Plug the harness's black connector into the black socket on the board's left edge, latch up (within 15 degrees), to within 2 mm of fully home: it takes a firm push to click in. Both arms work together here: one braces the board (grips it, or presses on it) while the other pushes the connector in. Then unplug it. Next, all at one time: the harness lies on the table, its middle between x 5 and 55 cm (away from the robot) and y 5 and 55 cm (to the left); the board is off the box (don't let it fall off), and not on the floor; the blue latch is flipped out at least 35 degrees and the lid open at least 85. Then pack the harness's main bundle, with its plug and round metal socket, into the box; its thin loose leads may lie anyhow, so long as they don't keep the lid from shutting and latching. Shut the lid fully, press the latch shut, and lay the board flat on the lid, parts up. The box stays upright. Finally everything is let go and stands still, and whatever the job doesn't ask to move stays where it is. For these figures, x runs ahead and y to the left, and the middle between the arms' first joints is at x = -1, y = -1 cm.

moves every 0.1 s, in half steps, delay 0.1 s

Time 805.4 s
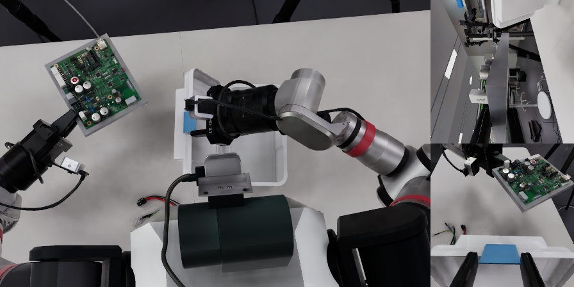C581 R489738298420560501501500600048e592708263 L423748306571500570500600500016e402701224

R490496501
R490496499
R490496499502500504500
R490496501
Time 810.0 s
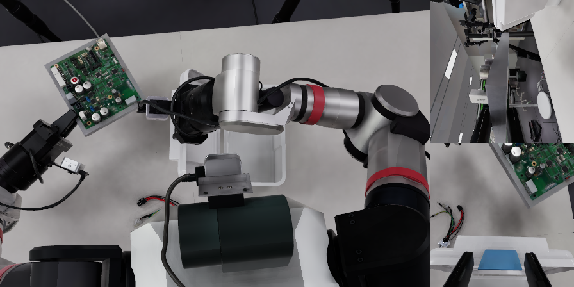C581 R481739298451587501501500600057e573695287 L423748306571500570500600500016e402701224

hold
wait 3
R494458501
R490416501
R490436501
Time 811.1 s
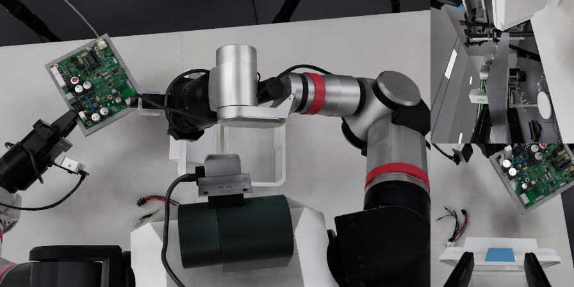C581 R479728298451587501501499600057e571690292 L423748306571500570500600500016e402701224

hold
R501504494498498500500e502500500
R492508477492492501500e500502498
R482514452486486505500e496506498
R473518425479478510500e495512493
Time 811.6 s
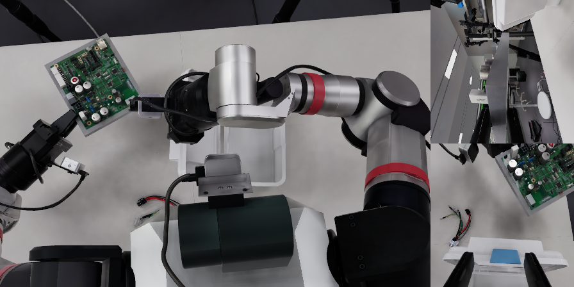C581 R477729293450586494495504600057e570690291 L423748306571500570500600500016e402701224

R469522403475474514500e493516491
R466520386468472515500e489518491
R466514372462470519500e487518489
R464504364458474522500e485520487
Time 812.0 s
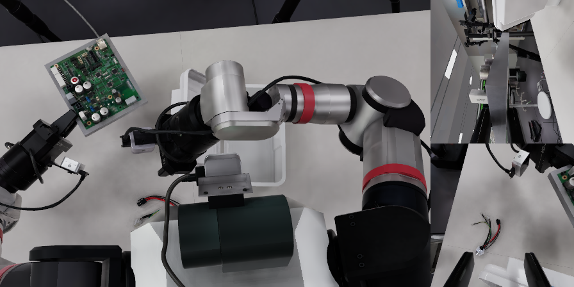C581 R471732274445577469476521595057e569693290 L423748306571500570500600500016e402701224

R466496364456478524500e485524485
R466486368453482526500e484524482
R467482378452490524500e484524480
R466480392452500522500e484526480
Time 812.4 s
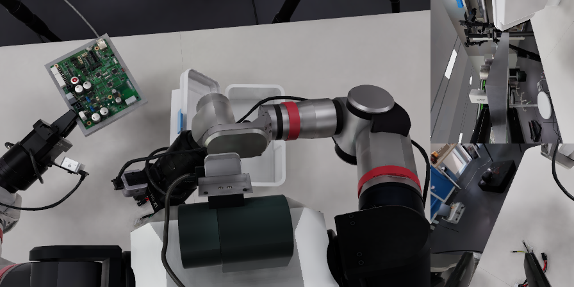C581 R463729243439546436455546576057e565698286 L423748306571500570500600500016e402701224

R464484408454508518500e484526478
R465494424459514512500e484524478
R465508441461520504500e484524476
R468524455468524497500e484522476
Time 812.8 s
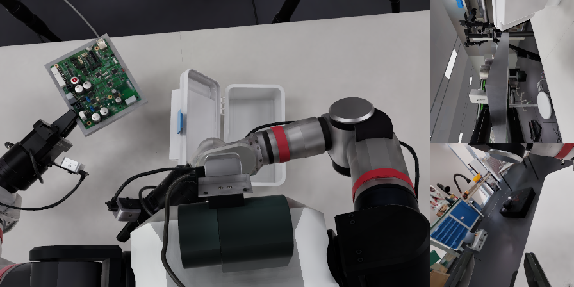C581 R455727227428518433456563564057e562703282 L423748306571500570500600500016e402701224

R471542465475526490500e484522476
R477560470481528484500e486520477
R486576475486526479500e486518477
R498586474492522475500e488516479
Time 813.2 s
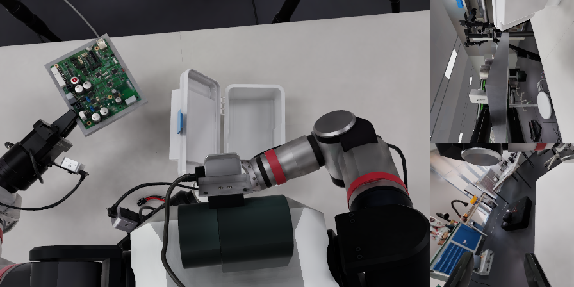C581 R450738221418517445475575561057e559708277 L423748306571500570500600500016e402701224

R506592476497520472500e488514481
R516592475501516472500e490512483
R522586478503512472500e491510485
R526576478504508474500e493510485
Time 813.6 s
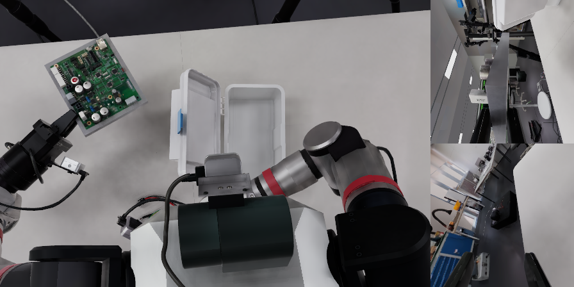C581 R452757216417533456498578562057e557710273 L423748306571500570500600500016e402701224

R524562482504504478500e495508487
R519546486503504484500e497506492
R513528493503502490500e496502496
R506512497e498500498
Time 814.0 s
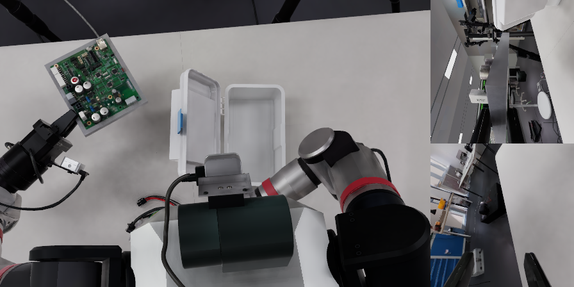C581 R456766213420544459508576564057e556711271 L423748306571500570500600500016e402701224

R502504500
hold
hold
hold
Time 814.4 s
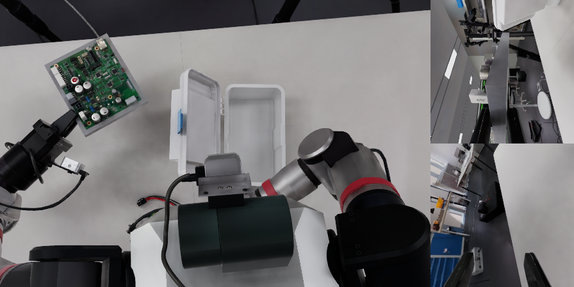C581 R456766213420544459509576565057e556712271 L423748306571500570500600500016e402701224

R499502506502502498500e500500500
R494506526506508497500e502500500
R489512549511516493500e504500502
R491520574517522486500e506498505
R500526586522522478500e508498505
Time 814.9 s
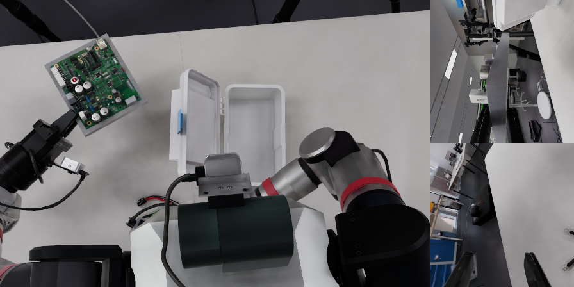C581 R455769222420552471520569569057e556711272 L423748306571500570500600500016e402701224

R514532592525522472500e510498505
R530536589523518466500e512496505
R549536579522512460500e511496507
R566534566516504455500e511496507
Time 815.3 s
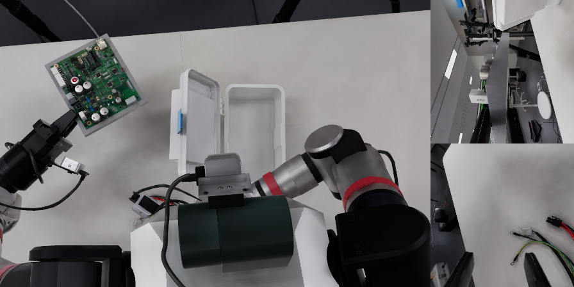C581 R461777241433574491543548576057e558711273 L423748306571500570500600500016e402701224

R578528549512496453500e511496507
R583520534506490452500e512496505
R583510518502486456500e510496505
R578502507498484462500e510496505
